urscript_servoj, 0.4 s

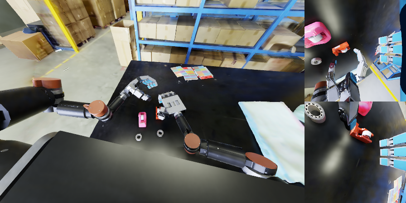R joints 137 -103 -4 62 -47 -54 -81, 509 21 68, 6 2 -100, -99 10 -5, 101, tips -101 -46 146, -137 -164 143, -110 -184 140, -81 -200 138. L joints -144 -69 0 102 47 -64 36, 554 125 174, -6 -74 -67, 98 8 -18, 104, tips -104 46 144, -133 169 142, -105 187 141, -73 197 139. Torso joints 469. Base. Head 11 52. Camera 129 13 650, 61 14 -78, 21 -98 -1
servoj([2.3949, -1.8053, -0.0754, 1.0782, -0.8157, -0.9490, -1.4054]) # right
rq_move(74) # right
set_thumb([-0.101, -0.046, 0.146]) # right
set_index([-0.137, -0.164, 0.143]) # right
set_middle([-0.110, -0.184, 0.140]) # right
set_ring([-0.081, -0.200, 0.138]) # right
servoj([-2.5203, -1.2129, 0.0003, 1.7738, 0.8241, -1.1158, 0.6276]) # left
rq_move(71) # left
set_thumb([-0.104, 0.046, 0.144]) # left
set_index([-0.133, 0.169, 0.142]) # left
set_middle([-0.105, 0.187, 0.141]) # left
set_ring([-0.073, 0.197, 0.139]) # left
set_torso([0.469])
set_base([0.000, 0.000, 0.0000])
set_head([0.1999, 0.9002])

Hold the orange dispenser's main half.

servoj([2.3745, -1.8032, -0.1293, 0.9844, -0.8841, -0.9265, -1.2796]) # right
rq_move(71) # right
set_thumb([-0.101, -0.045, 0.146]) # right
set_index([-0.136, -0.164, 0.143]) # right
set_middle([-0.111, -0.185, 0.140]) # right
set_ring([-0.081, -0.199, 0.138]) # right
rq_move(67) # left
set_middle([-0.105, 0.186, 0.141]) # left
set_base([0.000, 0.000, -0.0001])
